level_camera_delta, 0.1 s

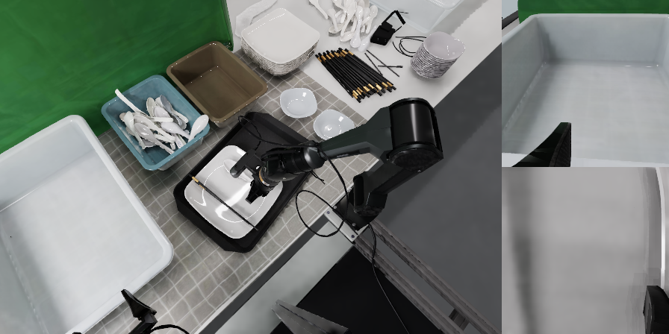R 26 738 271, -17 98 13, 63 1 78, 12. L -283 581 -51, -68 18 71, 73 2 69, 98. Camera 774, 0 91 41, 100 0 0

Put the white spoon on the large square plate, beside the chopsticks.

R501503499500499500488 L500500500500500500501
